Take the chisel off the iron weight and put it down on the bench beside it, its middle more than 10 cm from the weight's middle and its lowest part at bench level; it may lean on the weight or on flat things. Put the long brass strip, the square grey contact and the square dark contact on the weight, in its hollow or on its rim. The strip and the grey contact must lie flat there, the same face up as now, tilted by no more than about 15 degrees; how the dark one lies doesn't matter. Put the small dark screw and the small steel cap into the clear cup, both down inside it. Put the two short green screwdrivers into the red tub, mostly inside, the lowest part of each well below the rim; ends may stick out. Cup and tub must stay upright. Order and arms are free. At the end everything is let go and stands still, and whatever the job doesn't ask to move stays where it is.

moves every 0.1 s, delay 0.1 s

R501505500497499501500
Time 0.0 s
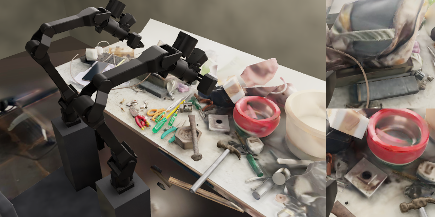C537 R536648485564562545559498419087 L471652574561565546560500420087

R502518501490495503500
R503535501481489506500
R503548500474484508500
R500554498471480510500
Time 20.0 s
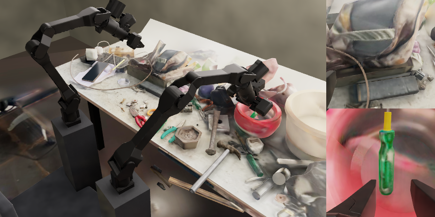C537 R590694512541583538564504423026 L471652574561565546560500420087

R494489496
R494489495
R494489495
R496494498
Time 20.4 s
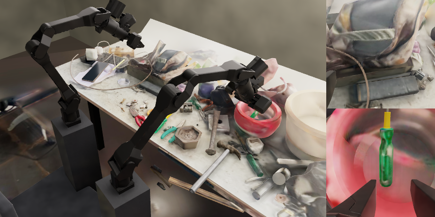C537 R588690510541583538564504423026 L471652574561565546560500420087

R498498500
hold
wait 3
R496501503499499501500
R483504513499498503500
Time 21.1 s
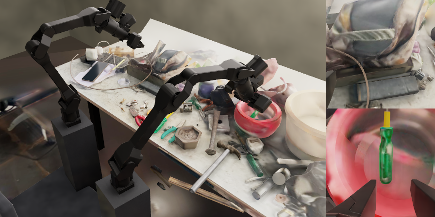C537 R587689509541583538564504423026 L471652574561565546560500420087

R464508525498496504500
R445514535497493506500
R429516539496492507500
R417520536494491507500
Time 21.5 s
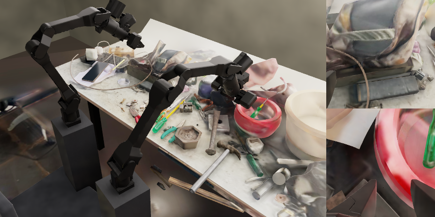C537 R566693521531587538570506429026 L471652574561565546560500420087

R407522530493490507500
R402524520492490506500
R403523509492490505500
R407523499491490504500
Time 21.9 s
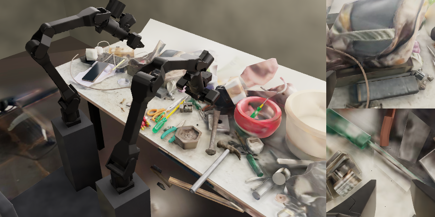C537 R528701530519593532579505439026 L471652574561565546560500420087

R416522489491491503500
R427521483492492502500
R442517481494493502500
R459513483495495501500
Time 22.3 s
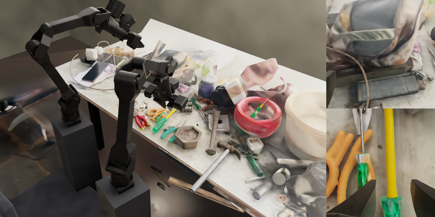C537 R498709523512597523586502448026 L471652574561565546560500420087

R476507489497497500500
R491503495
hold
hold
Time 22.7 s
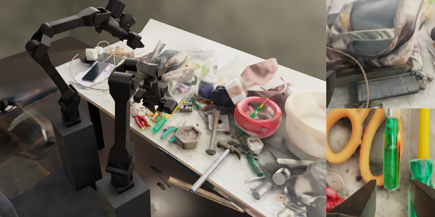C537 R492711521511597520587500450026 L471652574561565546560500420087

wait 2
R501505501
R501510502
R500513503501500500500
R501513503
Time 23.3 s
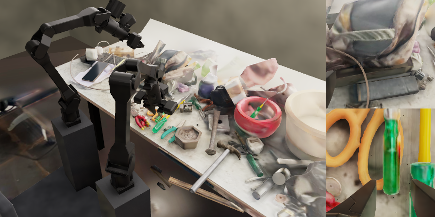C537 R492713521512597521587500450026 L471652574561565546560500420087

R501512503
R501512502
R500510501
R500507502
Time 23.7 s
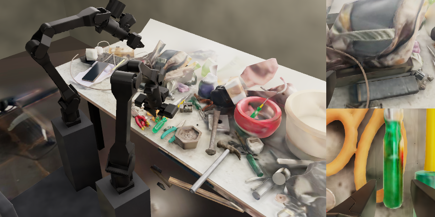C537 R493718522512597522587501450026 L471652574561565546560500420087

R500504501500500500474
R500501500500500500474
R499501499500500500487
R500501500500500500489
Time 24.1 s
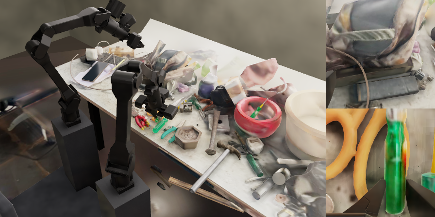C537 R493719522512597522587501450012 L471652574561565546560500420087

R500501499500500500489
R500500500500500500489
R499495500
R500490500
R500487500
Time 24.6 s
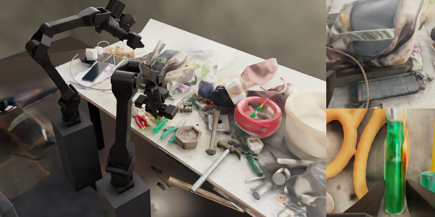C537 R493717522512597522587501450012 L471652574561565546560500420087

R500486500
R500487500
R500487500
R500486501
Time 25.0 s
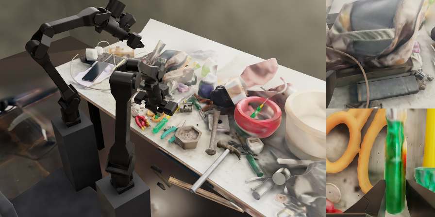C537 R493712522512597522587501450012 L471652574561565546560500420087

R500486500
R500491501
R500497501
hold
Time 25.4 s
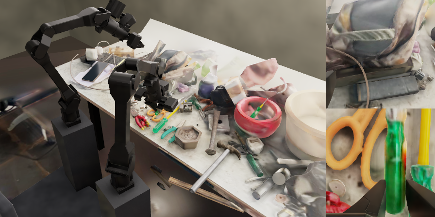C537 R493709522512597522587501450012 L471652574561565546560500420087

hold
R501499501501501500490
R505498503502505500490
R511497506504509500490
R517496509507514501490
R523495511509519501490
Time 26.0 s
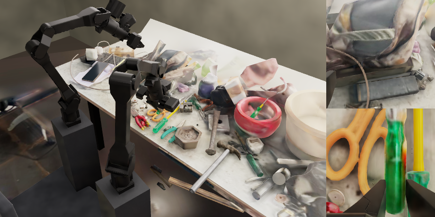C537 R496708524514596525581504441012 L471652574561565546560500420087

R528493512511523502490
R533491513513525502490
R538489513515528503490
R541487512517530503490
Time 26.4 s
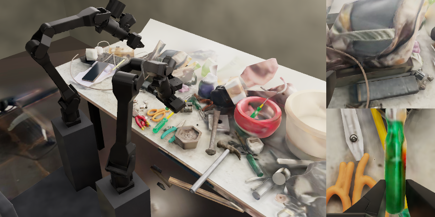C537 R509705530522591535556517419012 L471652574561565546560500420087

R545485510518532504490
R548484509519533504490
R550482506521533505490
R551481503522533505490
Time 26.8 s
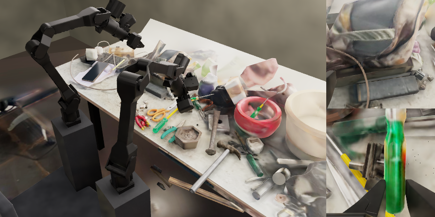C537 R525700533534584543519538410012 L471652574561565546560500420087

R551479501523532505490
R551478497524531505490
R550478494524529504490
R548479492524527504490
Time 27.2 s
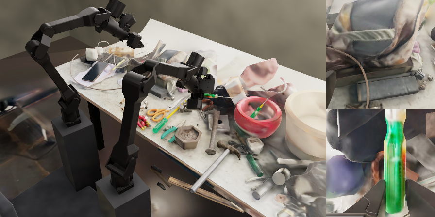C537 R548692533551571549474567431012 L471652574561565546560500420087

R545479490523525504490
R542479488523523504490
R538480487521521503490
R534482487519518502490
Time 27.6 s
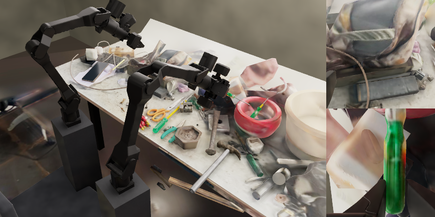C537 R565684529564558549452581466012 L471652574561565546560500420087

R528485488516514502490
R522487490514511501490
R516490492510508501490
R509494495506505501490
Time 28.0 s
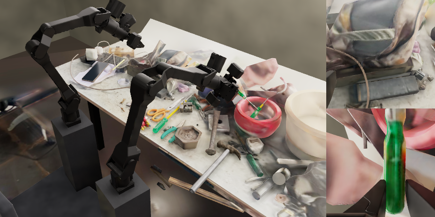C537 R574679525571551548447584489012 L471652574561565546560500420087

R504497498
hold
hold
hold
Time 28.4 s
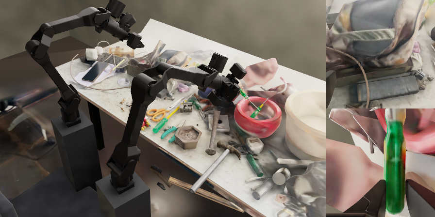C537 R576679524572550548446584493012 L471652574561565546560500420087

hold
R503504499502498502490
R505507498504497504490
R508510497504496506490
R507510498504496506490
R507509498505497506490
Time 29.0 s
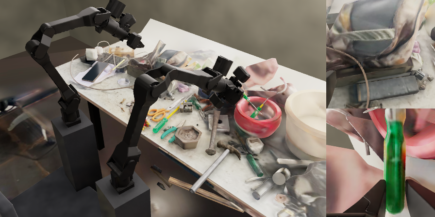C537 R578682523566552553441580495012 L471652574561565546560500420087

R507510498505497506490
R508509498504497506490
R508509498504497506490
R507509497504497506490
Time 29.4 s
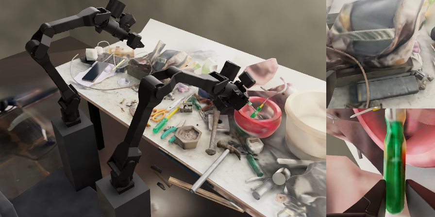C537 R581686523560554559434575497012 L471652574561565546560500420087

R506509498504497505490
R505506498503498504490
R505504499503498504490
R504505499503498504490
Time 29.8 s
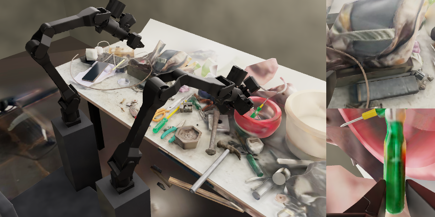C537 R583688522554555563430571499012 L471652574561565546560500420087

R503504499502498503490
R503504498502499503490
R503504499502499503490
R504505499502498503490
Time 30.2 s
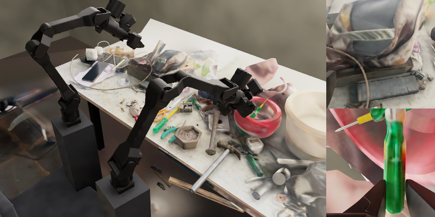C537 R584690521551555566427568499012 L471652574561565546560500420087

R502503499
R501501500500500501514
R500500500500500500514
R500499500500500500513
